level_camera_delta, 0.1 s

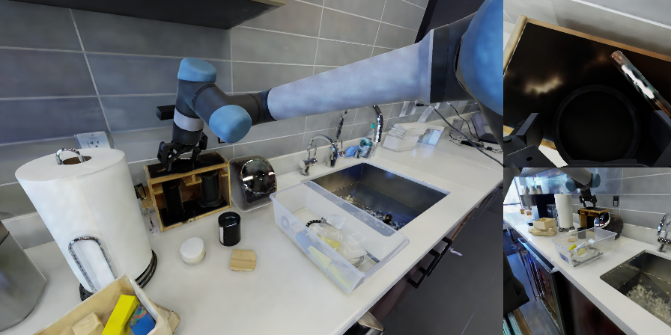R -214 253 529, -35 89 29, 64 0 77, 85. Camera 636, 1 45 89, 100 -2 0

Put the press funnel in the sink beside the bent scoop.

R500500500500500500460
